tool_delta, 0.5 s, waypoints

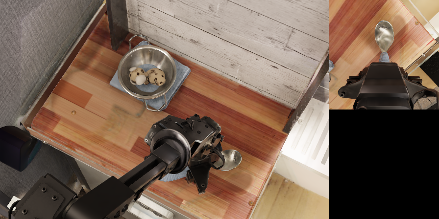R 42 811 232, 0 100 0, 26 0 -96, 21. Camera 864, 0 93 37, 100 0 0

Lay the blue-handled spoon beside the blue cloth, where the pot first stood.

R501499496500502499479
